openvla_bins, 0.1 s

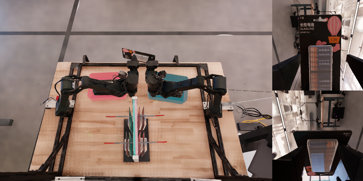R 78 -169 948, -6 -90 44, 1 44 90, 50. L -10 -169 946, 5 -90 43, -1 -43 -90, 79. Camera 1026, -1 -42 -91

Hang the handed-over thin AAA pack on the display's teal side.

128 128 128 128 128 128 26 128 126 129 128 129 127 254
